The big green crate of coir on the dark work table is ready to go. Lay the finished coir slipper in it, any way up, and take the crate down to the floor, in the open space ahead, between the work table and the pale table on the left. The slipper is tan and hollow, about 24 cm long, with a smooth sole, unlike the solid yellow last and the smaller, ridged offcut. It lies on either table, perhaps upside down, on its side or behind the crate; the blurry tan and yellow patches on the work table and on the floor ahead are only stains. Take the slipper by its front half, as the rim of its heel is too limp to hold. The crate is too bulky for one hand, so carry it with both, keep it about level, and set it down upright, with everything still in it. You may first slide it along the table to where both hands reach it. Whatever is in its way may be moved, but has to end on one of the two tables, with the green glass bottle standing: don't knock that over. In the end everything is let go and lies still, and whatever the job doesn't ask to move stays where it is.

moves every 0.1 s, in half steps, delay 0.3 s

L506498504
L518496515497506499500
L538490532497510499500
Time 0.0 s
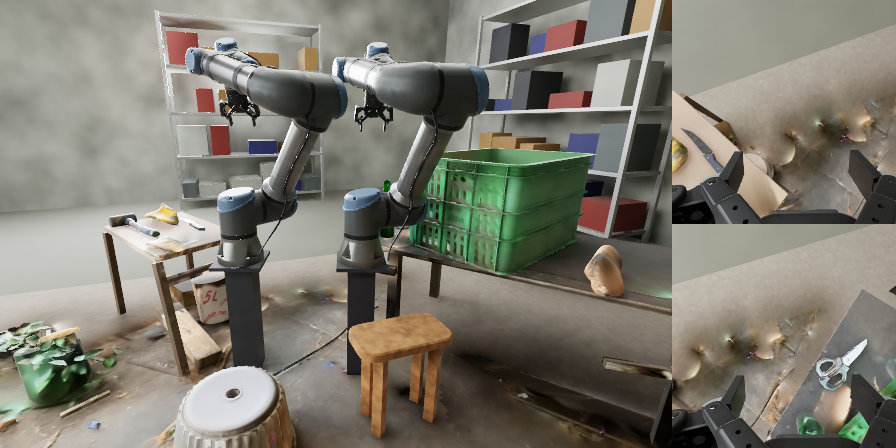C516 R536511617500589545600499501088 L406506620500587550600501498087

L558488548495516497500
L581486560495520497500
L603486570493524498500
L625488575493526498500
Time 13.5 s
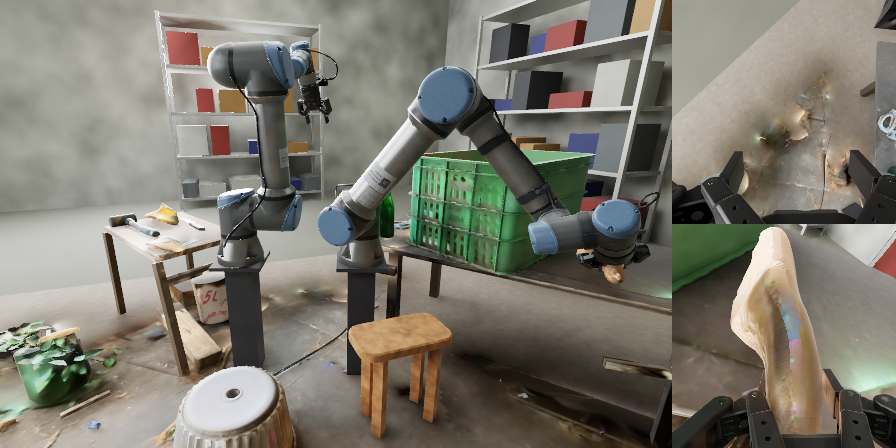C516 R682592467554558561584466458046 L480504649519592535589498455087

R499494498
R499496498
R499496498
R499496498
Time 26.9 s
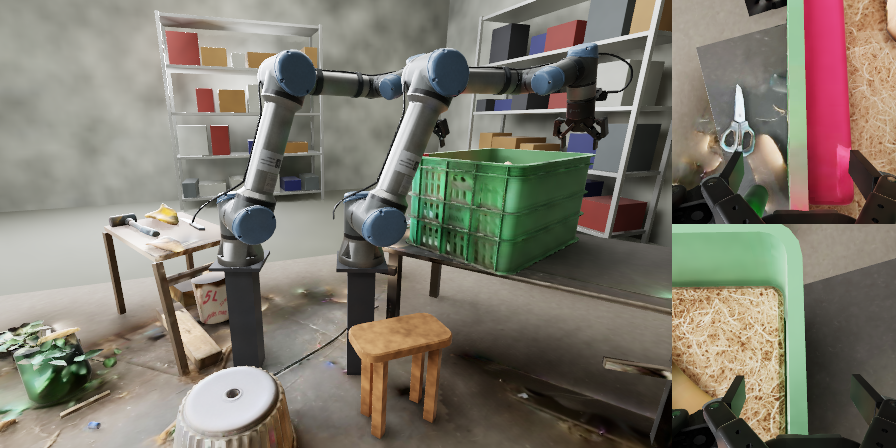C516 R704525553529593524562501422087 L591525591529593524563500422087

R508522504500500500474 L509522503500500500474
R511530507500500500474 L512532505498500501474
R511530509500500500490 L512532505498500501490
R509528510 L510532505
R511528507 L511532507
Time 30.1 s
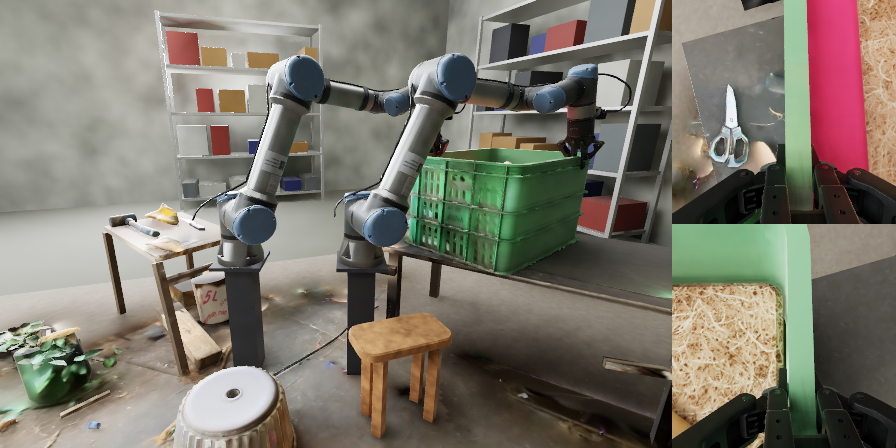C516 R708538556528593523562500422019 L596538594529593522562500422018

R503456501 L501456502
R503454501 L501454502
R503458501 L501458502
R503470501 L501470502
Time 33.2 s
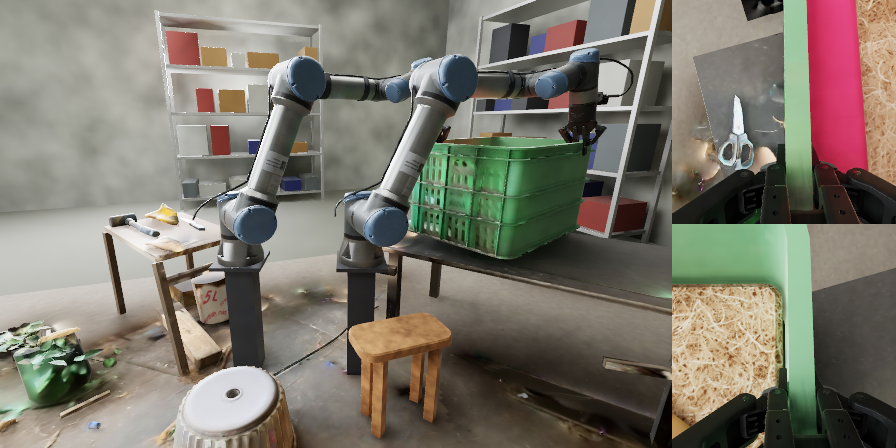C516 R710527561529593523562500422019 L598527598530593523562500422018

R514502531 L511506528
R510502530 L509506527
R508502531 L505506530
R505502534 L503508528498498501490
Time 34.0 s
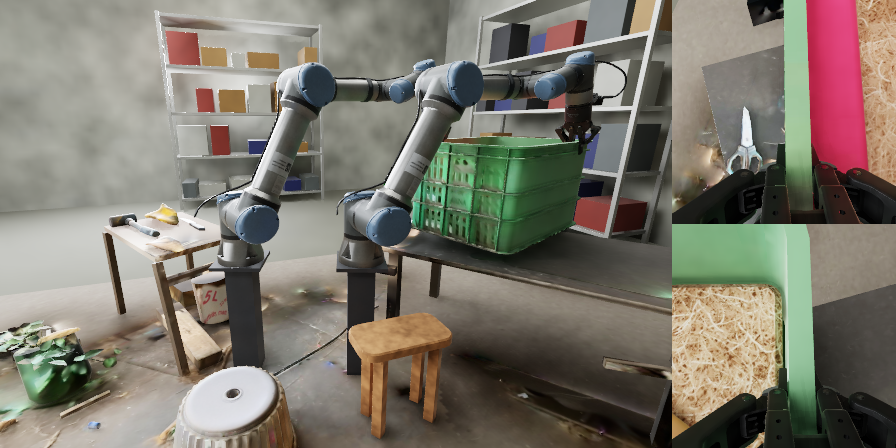C516 R713527572529593524563500423019 L601527608529593524564500423018

R506502532 L503508528500498500490
R502500533499498498490 L500506527
R500502532 L496506527
R499502534 L495506529
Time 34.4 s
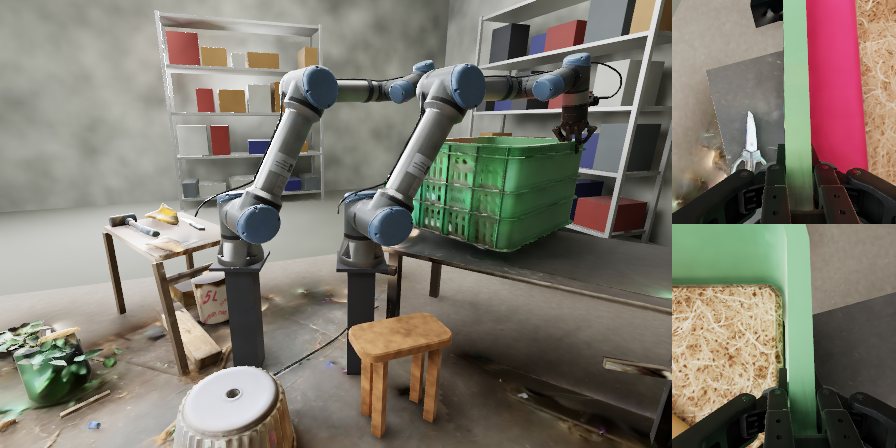C516 R714527577528593524564501423019 L601527612529593524564500423018

R498502532 L495506529499498503490
R499502534500498500490 L495506529
R499502534 L495506529
R497500535 L495508529
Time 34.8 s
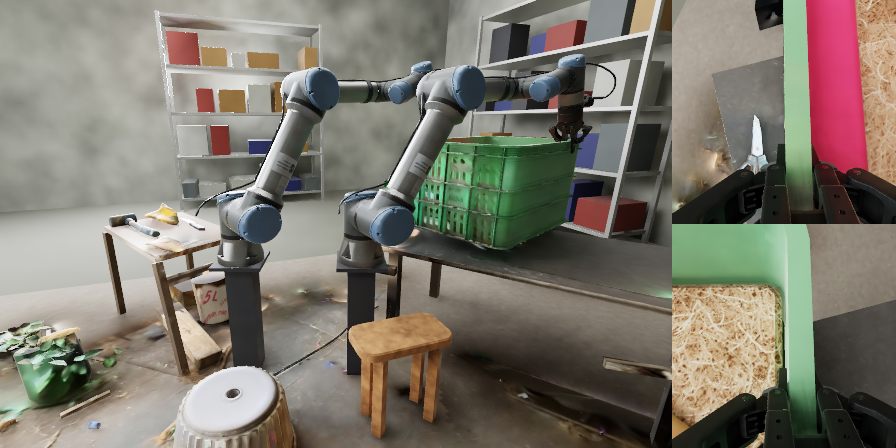C516 R714527583529593524565500424019 L601527617529592524564500423018

R498500532 L494508527500498500490
R495500531498498501490 L492508526
R493502532 L490506526
R492502532 L488506527
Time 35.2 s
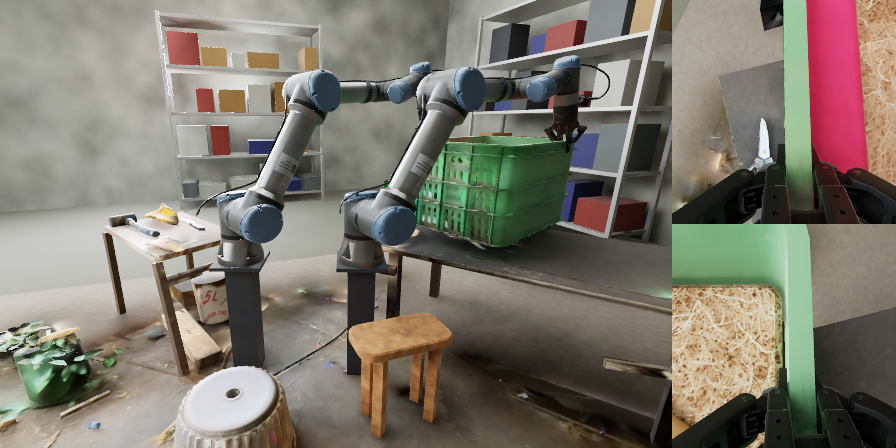C516 R713527589528593525565500424019 L600527622528593525565500424018

R492502532 L490506526498498501490
R492502532500498500490 L490508526
R492502532 L490506526
R492502532 L487506525501498502490
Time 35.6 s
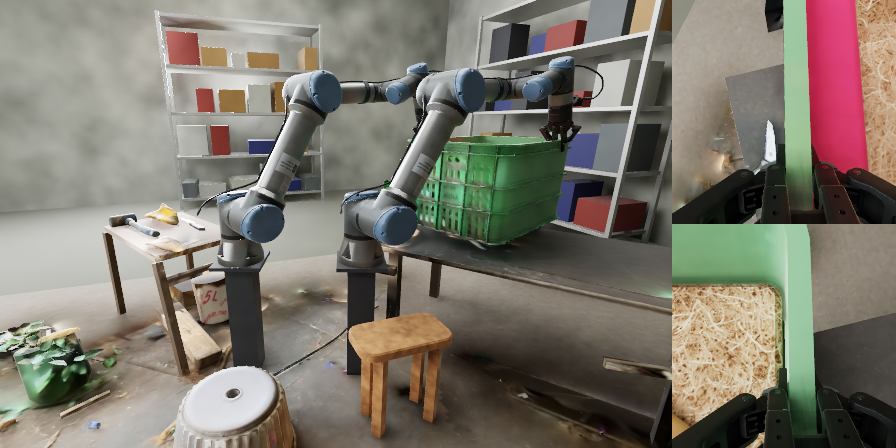C516 R711527595528593524566500425019 L598527627528593525566500425018

R492502532 L487506525
R491502530499498498490 L487508525
R489500531 L485508526498498501490
R487500532 L485506524
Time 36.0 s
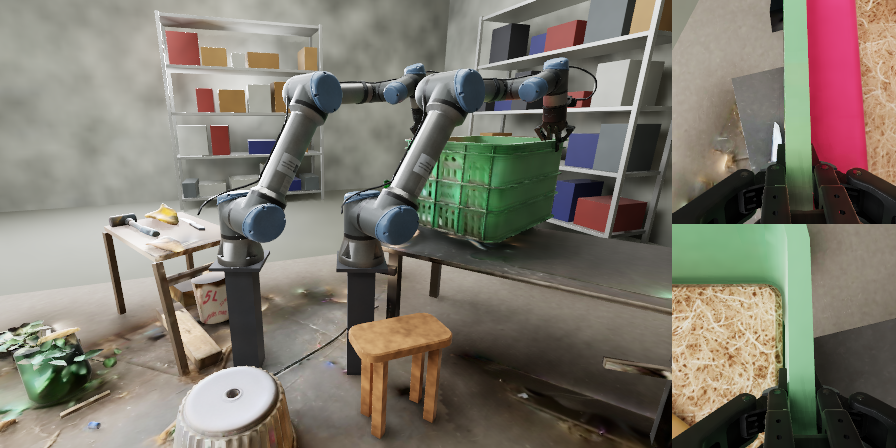C516 R710527600527593525567500425019 L596527631528593525567500425018

R487496530500498500490 L483506525
R487496530 L483504525500498500490
R486496528 L483504525
R487498530 L483502525
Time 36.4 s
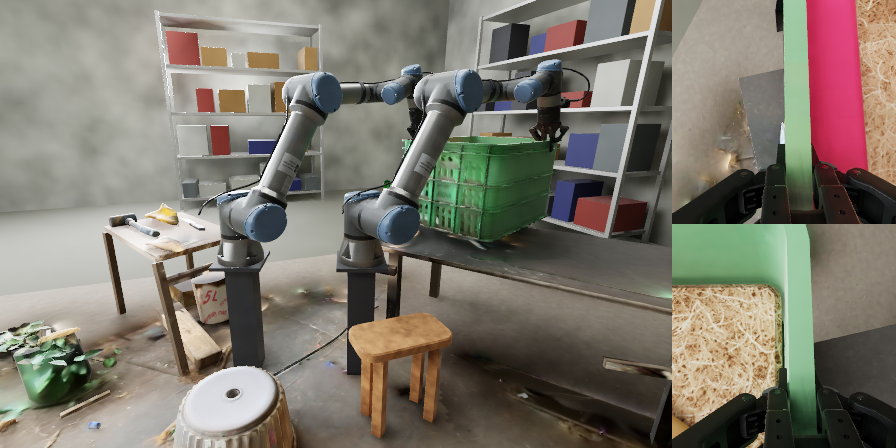C516 R707528606527593525567500426019 L593527636528593525567500426018

R486498528501498497490 L484502522
R486498528 L482502521500498500490
R484498528 L480502521
R482496529500498500490 L480502521
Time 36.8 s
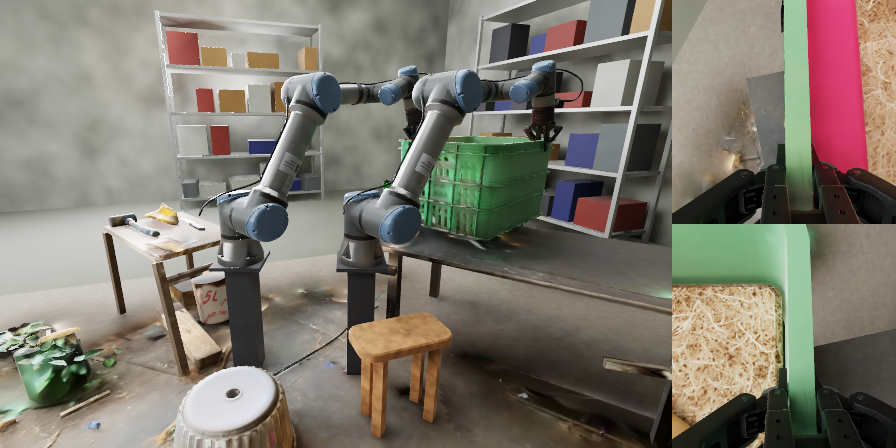C516 R705528612527593525568500427019 L590528640527593525568500427018

R483496526 L480500523500498500490
R483496526 L480502521
R482496529 L480502521
R481496527499498498490 L480502521500498500490
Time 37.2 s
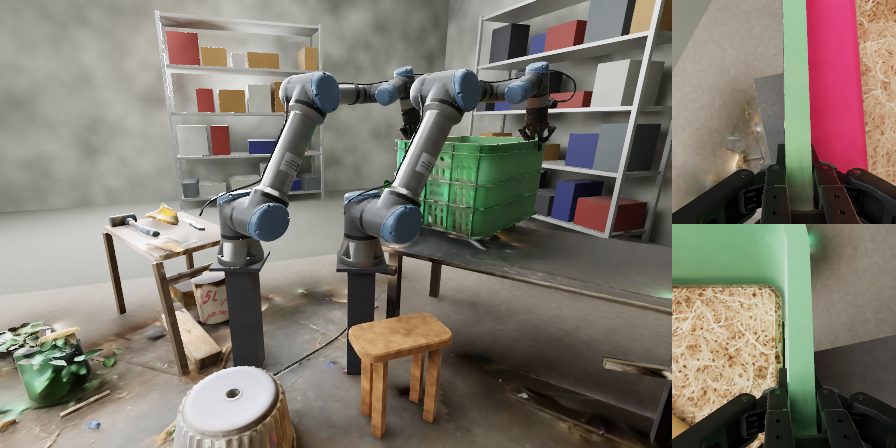C516 R701528617527593526569500428019 L586528644527593526569500427018

R483496526 L480502521
R483496526 L479500519
R481498525 L479500519500498500490
R481498525500498500490 L479500519
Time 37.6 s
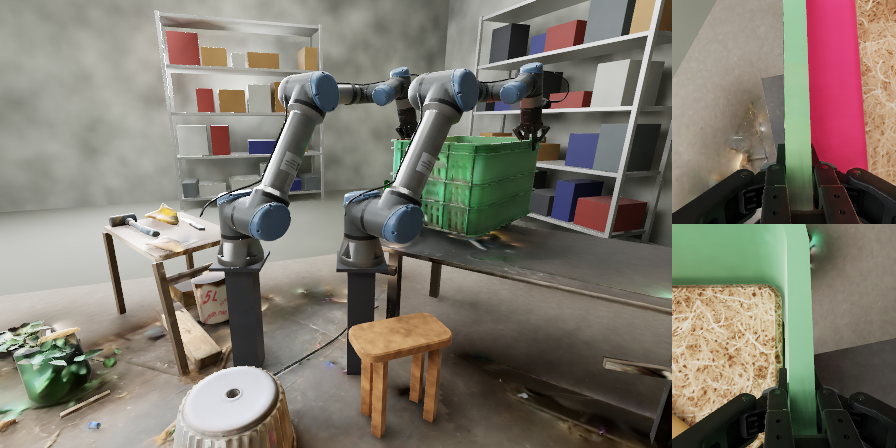C516 R698528622527593526570500428019 L583528648527593526570500428018

R481496525 L477502520
R480496528 L477502520500498500490
R481498527 L477502520
R481498525499498498490 L477502520
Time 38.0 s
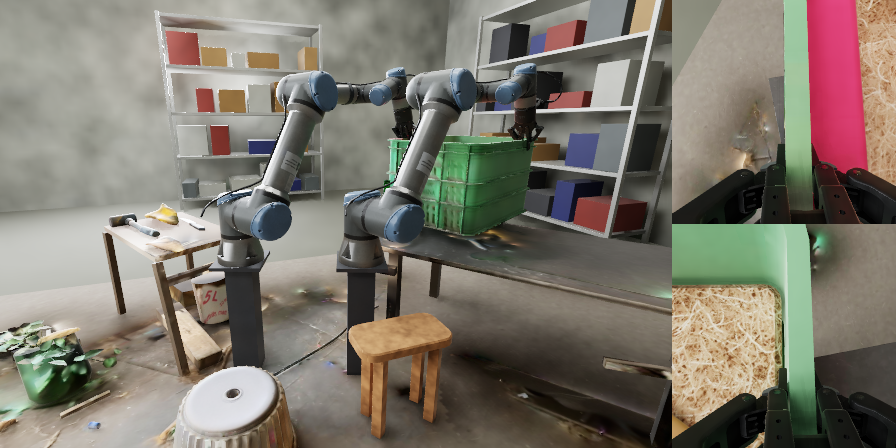C516 R695528626526593526570500429019 L580527651527593527570500429018

R481498525 L479502519
R480496523 L476502518498498501490
R480496523502498499490 L476502518
R478496524 L476502518
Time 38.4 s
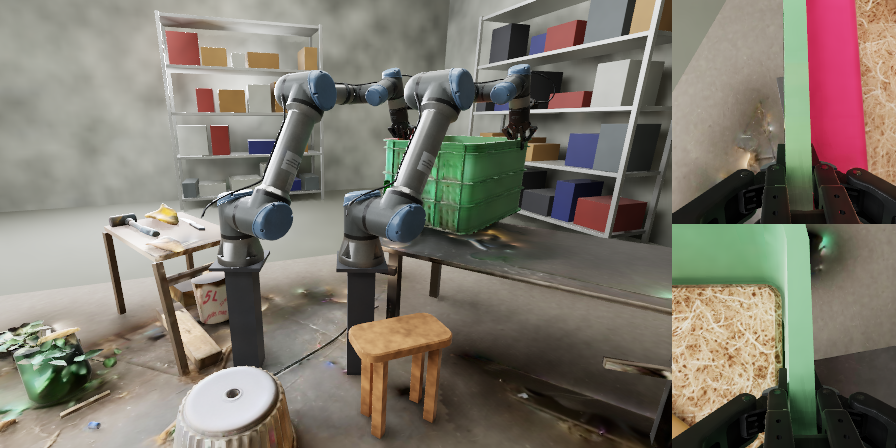C516 R691528631526593526571500430019 L576528655527593527571500430018

R479496526 L476502518500498500490
R479496526 L476502518
R478498524499498498490 L476502518
R478498524 L476502518500498500490
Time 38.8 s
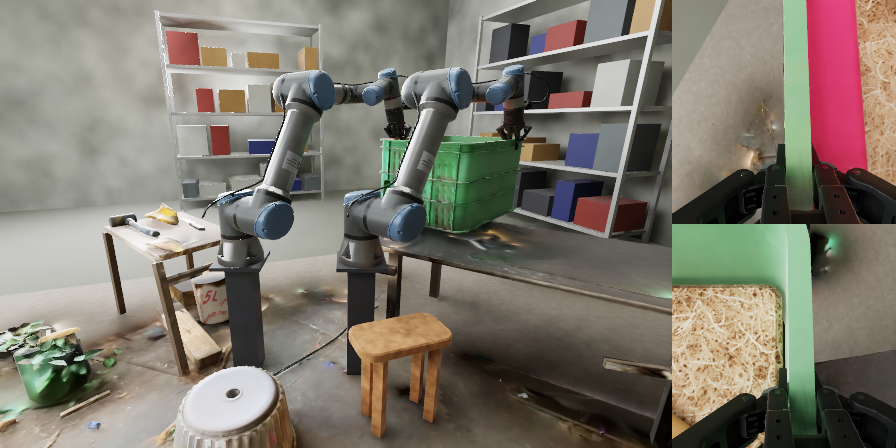C516 R688528635526593527572500431019 L572528658526593526572500430018

R480498523 L476502518
R478496524 L476500516
R478496524500498500490 L476500518
R478496524 L476502516500498500490
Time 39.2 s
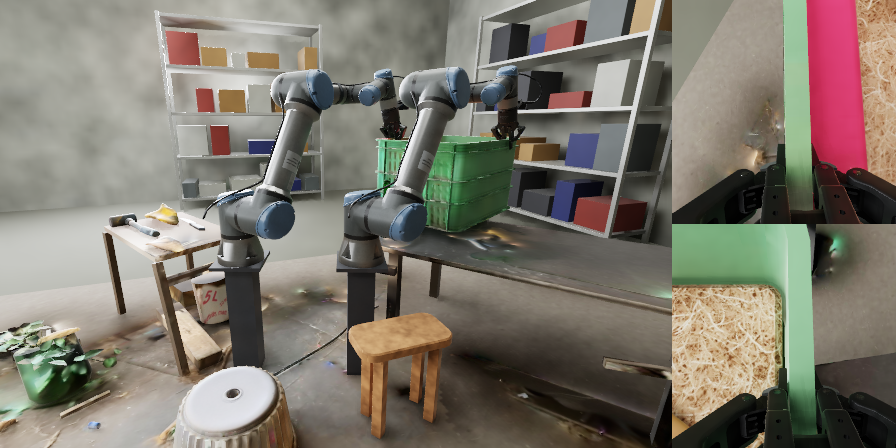C516 R683528640526593527573500431019 L567528662526593527573500431018

R478498524 L476502516
R476498525 L474502517
R478498522500498500490 L475502519500498500490
R478496522 L476502518
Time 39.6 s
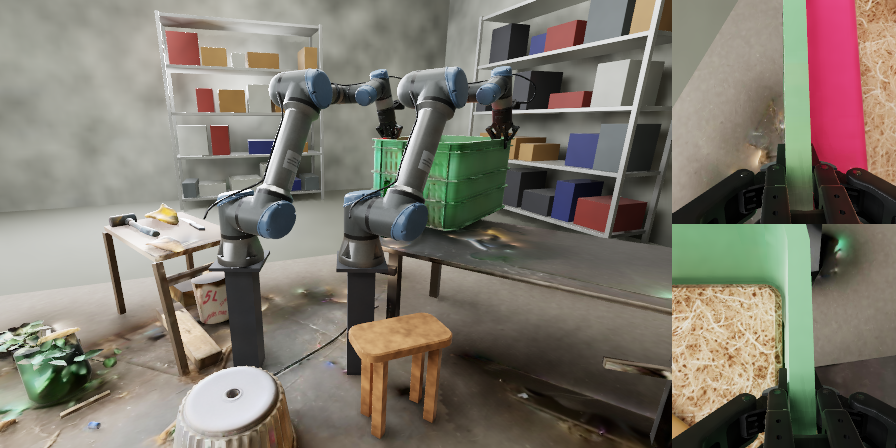C516 R680528644525593527573500432019 L563528664526593527573500432018

R478496522 L476502516
R476496523499498498490 L474502517500498500490
R478498522 L476502516
R478498522 L476502516
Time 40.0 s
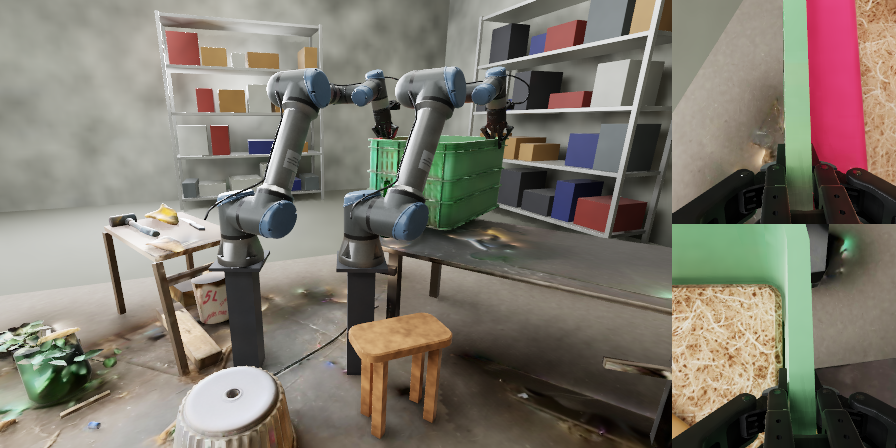C516 R675528648525593528574500433019 L559528668526593528574500433018

R478498522502498499490 L474500517500498500490
R476498523 L473500515
R476498523 L474502517
R476496523 L474502517
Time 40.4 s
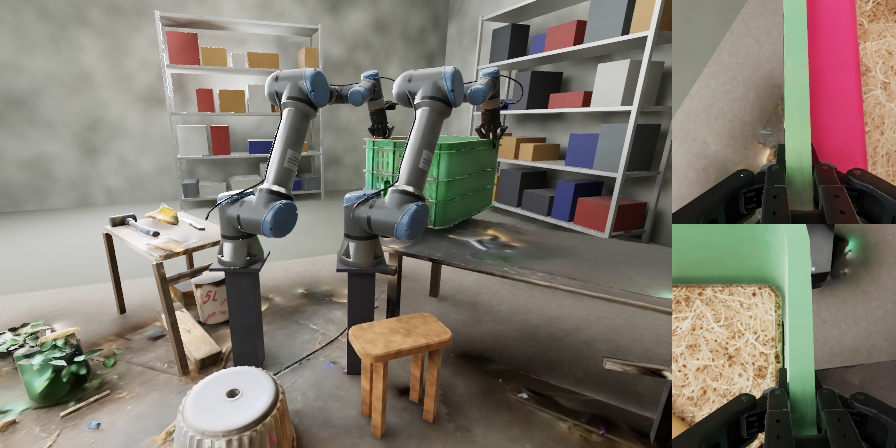C516 R671528653525593528575500433019 L554528671525593528575500433018

R480496521499498498490 L476502516500498500490
R478496522 L475502514
R477498520 L475502514
R475498521 L474502517500498500490
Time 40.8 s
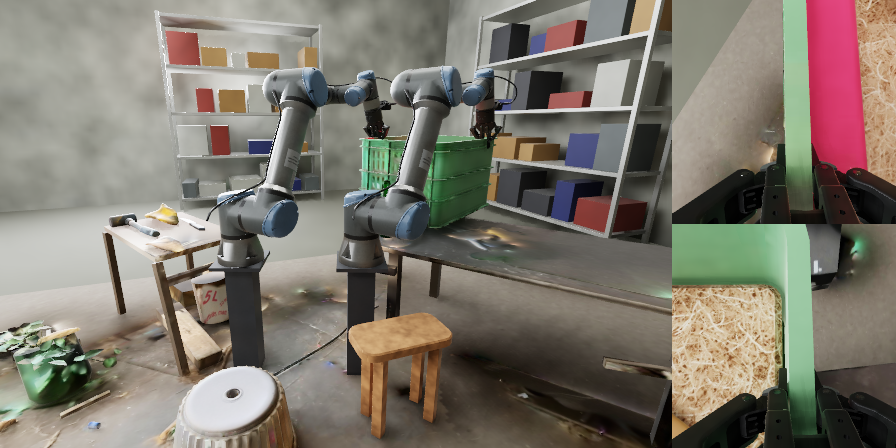C516 R666528657524593528575500434019 L549527674525593528575500434018

R475498521500498500490 L474502517
R476498523 L474502517
R475498521 L473502515500498500490
R475498521 L473502515
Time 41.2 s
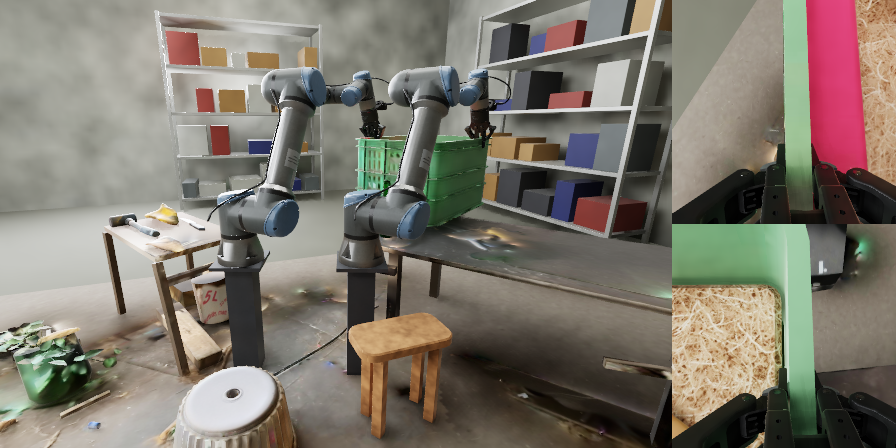C516 R662528661524593528576500435019 L545528676525593529576500435018

R476498518500498500490 L475502514
R477498520 L475502514
R477498520 L473502515498498501490
R475496521 L471502516
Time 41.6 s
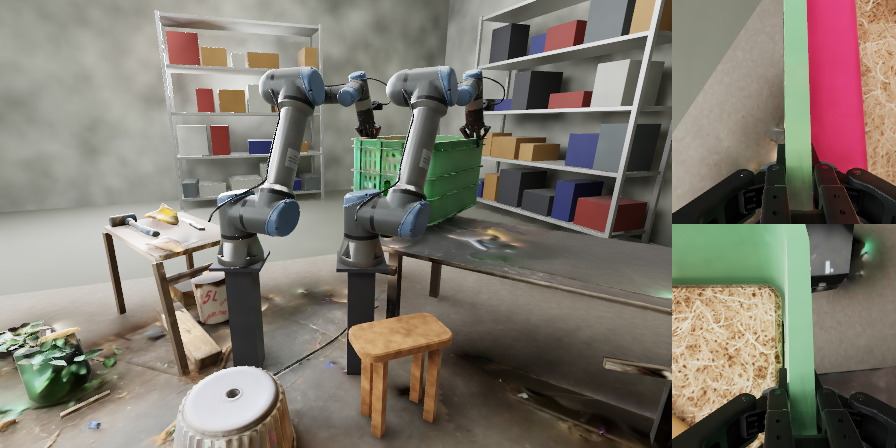C516 R657528665524593529577500436019 L540528679524593529577500436018

R475496521499498498490 L473502515
R475498519 L473504515
R475498519 L473504515500498500490
R475498521 L473502515
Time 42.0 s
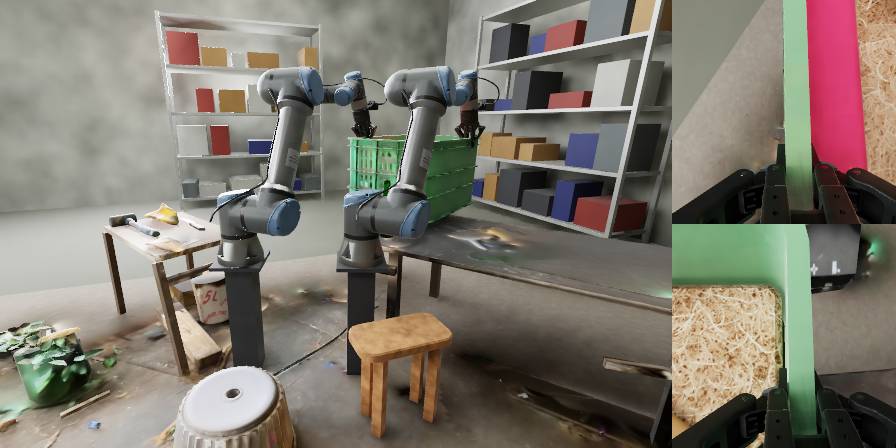C516 R653528668523593529577500436019 L536527682524593529577500436018

R477496520 L475502514
R477498520500498500490 L473502515
R476498518 L475502512500498500490
R475498521 L473502515
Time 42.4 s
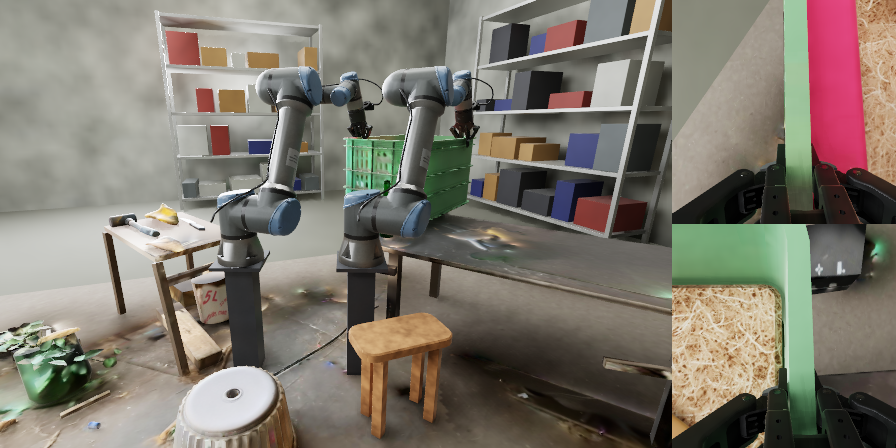C516 R648528673523593529578500437019 L530528685524593529578500437018

R473498521 L471502516
R473498519500498500490 L471502516
R475498519 L473502513500498500490
R475498519 L473502513
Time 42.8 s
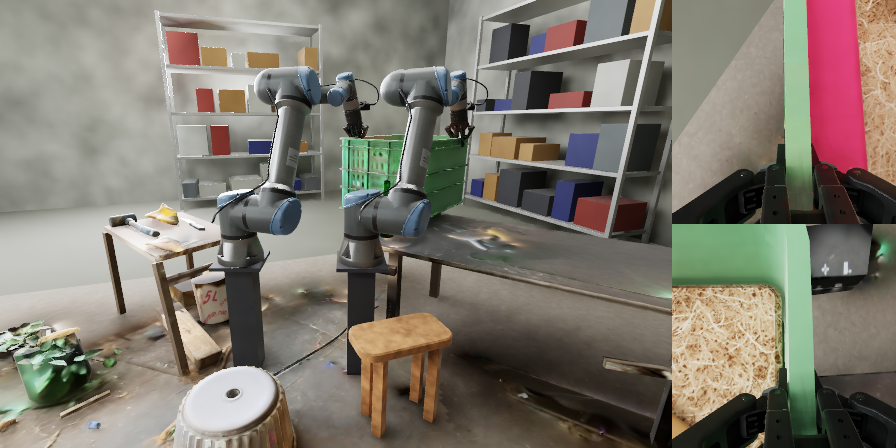C516 R644528676523593529578500438019 L526528687523593529578500438018

R475498519 L473502515
R475498519501498497490 L473502515
R476496518 L475502512498498501490
R475496519 L472502511
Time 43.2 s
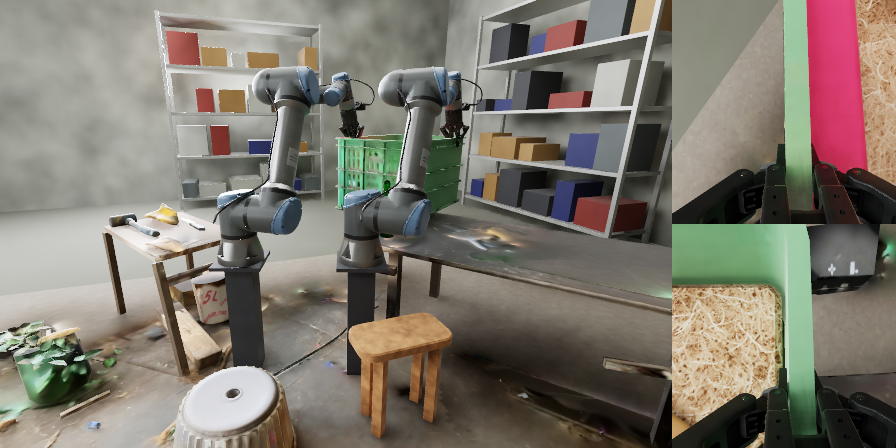C516 R639528679522593529579500439019 L521528690523593530579500439018

R474496517 L472502511
R472498518 L471502514
R474498517500498500490 L473502513
R475498519 L473502513500498500490
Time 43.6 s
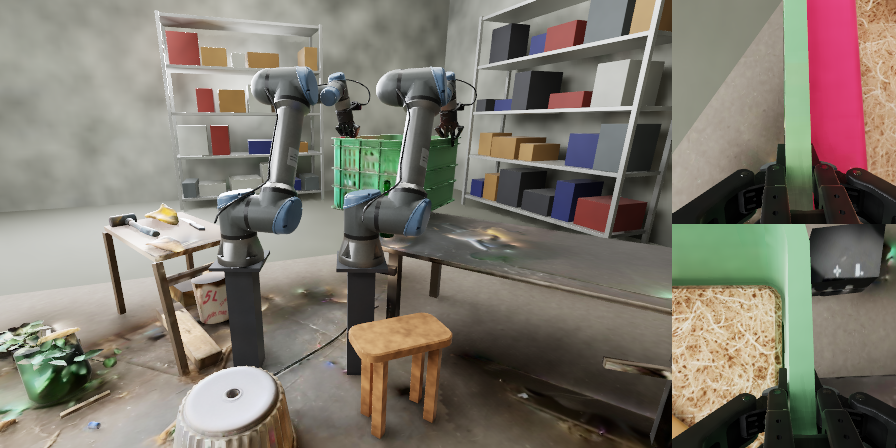C516 R634528683523593530579500439019 L516527692522593530580500439018

R474498517 L475502512
R472498518 L470502512
R472500518 L470502512
R471500516500498500490 L470502512
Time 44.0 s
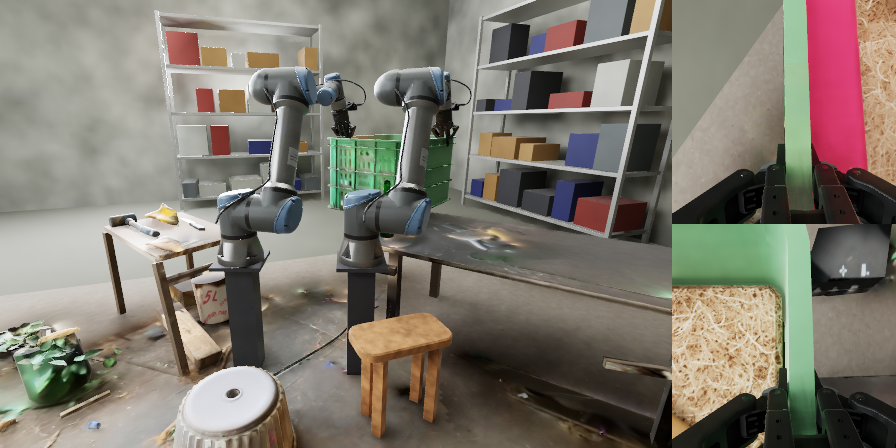C516 R629527686522593530580500440019 L511527695522593530580500440018

R473500515 L472502511500498500490
R473500515 L471502509
R471498516 L470502510
R471498516499498498490 L470502512
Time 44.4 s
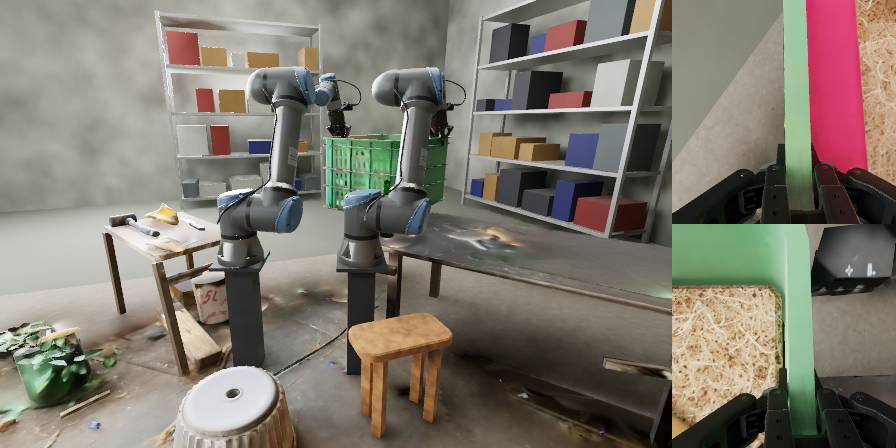C516 R624528690522593530581500441019 L506527697522593530580500440018

R473498515 L472502511
R473498513 L471502509500498500490
R472498511 L469502508
R470498510 L469502508
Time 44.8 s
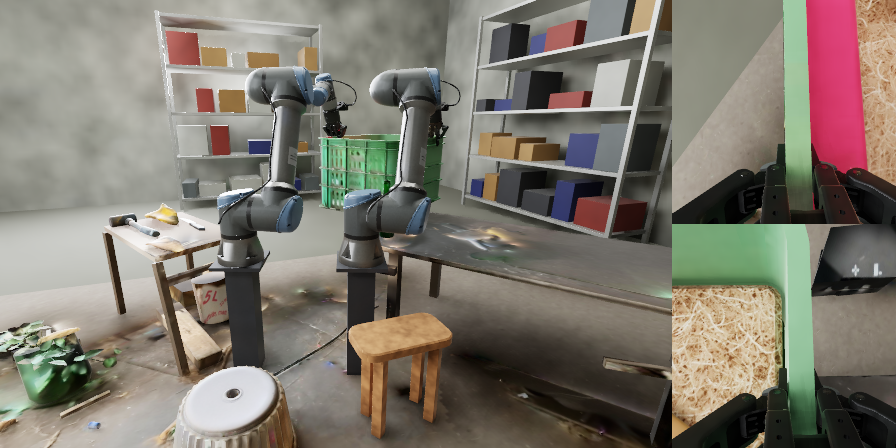C516 R618528693522593530581500442019 L500527699522593530581500441018

R470498510 L469502508
R470498510 L469502508
R470498512 L469502508497498499490
R470498510500498500490 L469502508
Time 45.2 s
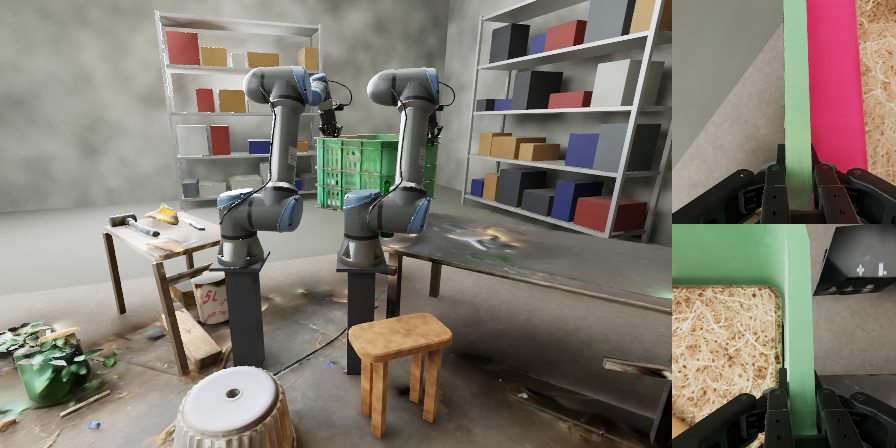C516 R613528695522593530581500442019 L495527700522593531581501442018

R471498509 L471502507
R471498507 L470504505
R469500508 L468504504
R469500508 L468504504
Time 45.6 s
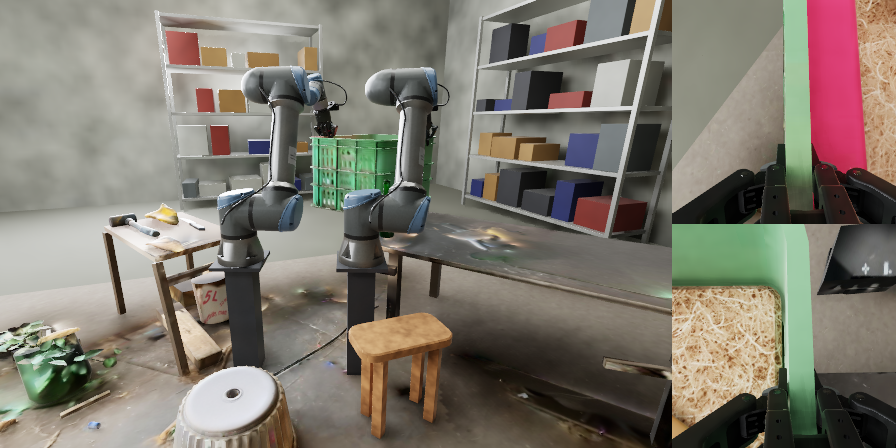C516 R608528697521593531581500442019 L490527702522593530582500442018

R469500508 L468504504
R471498507499498498490 L470504504500498500490
R471500507 L468504504
R469500508 L468504506
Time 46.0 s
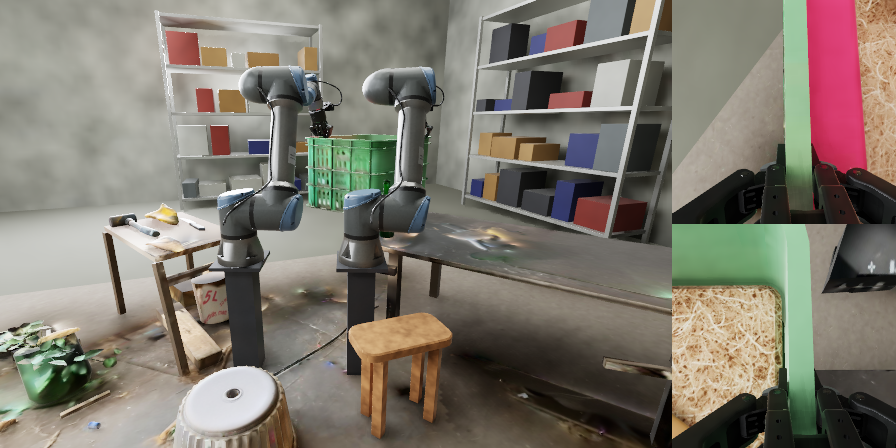C516 R602528699521593531582500442019 L484528703522593530582500442018

R468500506 L468504506
R472504505 L471508501
R472508505 L470512499
R472512505500498500490 L470516499500498500490
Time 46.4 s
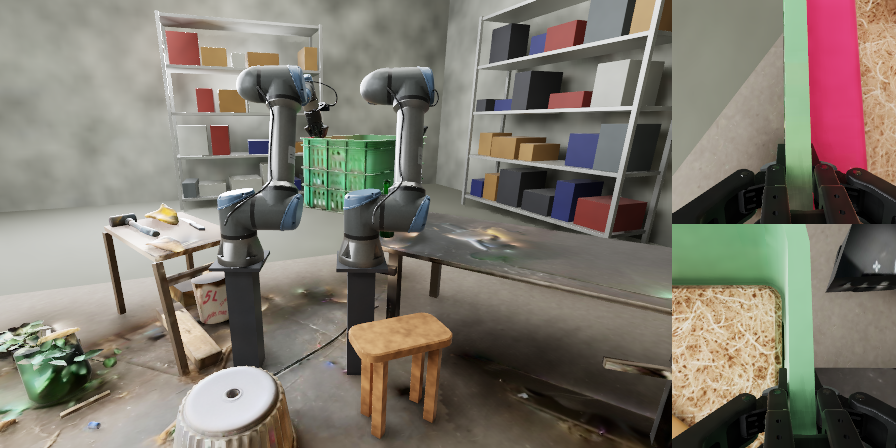C516 R596528700521593530582500443019 L478528704521593531582500443018

R472510505 L471514501
R472510503 L470516499
R470510504 L468516500
R472510503502498499490 L470516499
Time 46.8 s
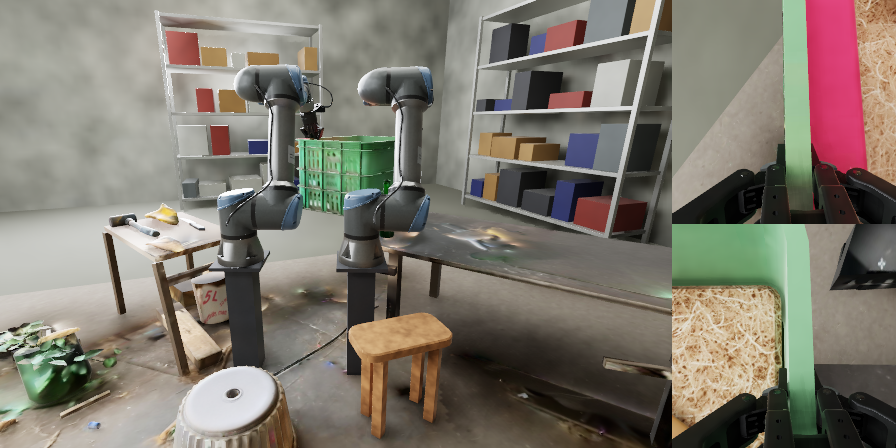C516 R591530701521593530583500444019 L473530703521593531582500443018

R474510504 L473514500500498500490
R476514504 L474518498
R477518501 L476522497
R479522499 L477526495
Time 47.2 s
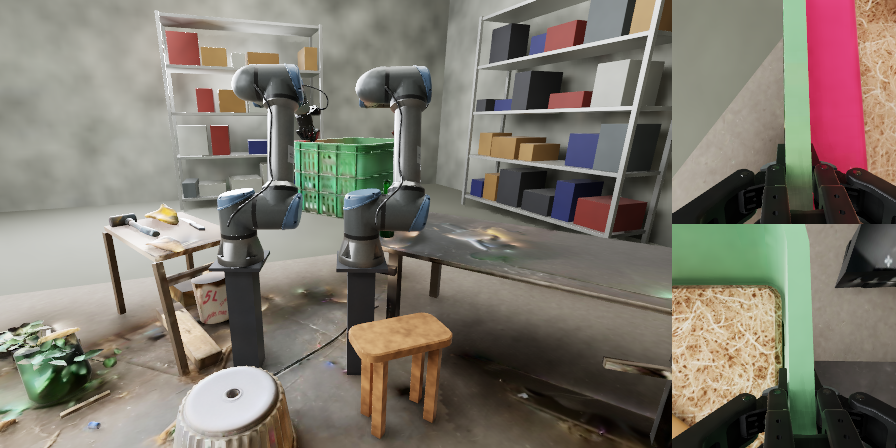C516 R586532702520593531583500444019 L468532703521593531583500444018

R479520500499498498490 L477524495500498500490
R479520500 L477524495
R479520500 L477524495
R479522499 L477526495
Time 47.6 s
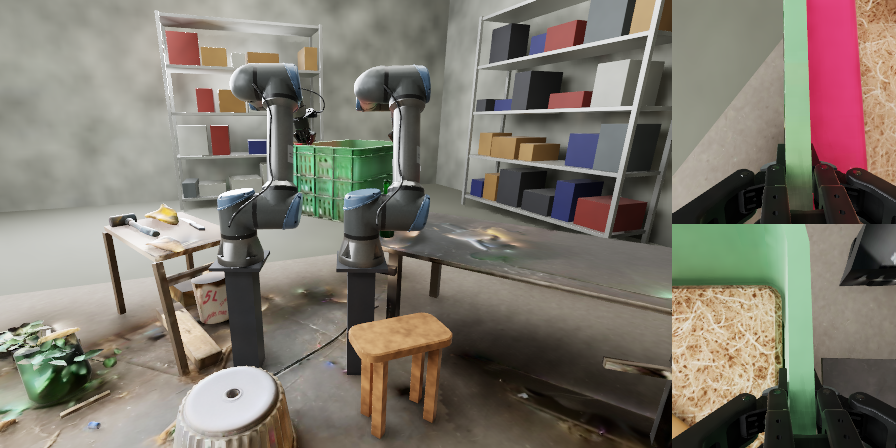C516 R581537702520593531583500445019 L463536703520593531583500445018

R479520500 L478524497500498500490
R481522500500498500490 L482526495
R483524499 L482528495
R483524499 L483530493
